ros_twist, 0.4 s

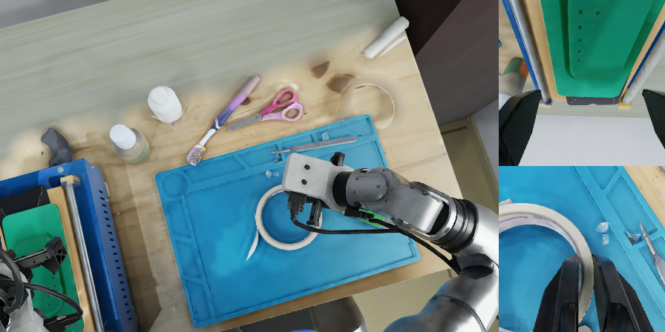R 249 -84 31, 32 57 -76, 88 -48 0, 9. L 247 270 160, 41 2 -91, -5 100 -1, 79. Camera 165 8 760, 18 -5 -98, -29 -96 0

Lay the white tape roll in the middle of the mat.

right_twist: {linear: {x: 0.000, y: 0.000, z: -0.020}, angular: {x: 0.01, y: 0.00, z: 0.00}}
right_gripper: {position: 0.000}
left_twist: {linear: {x: 0.000, y: 0.000, z: 0.000}, angular: {x: 0.00, y: 0.00, z: 0.00}}
left_gripper: {position: 0.080}
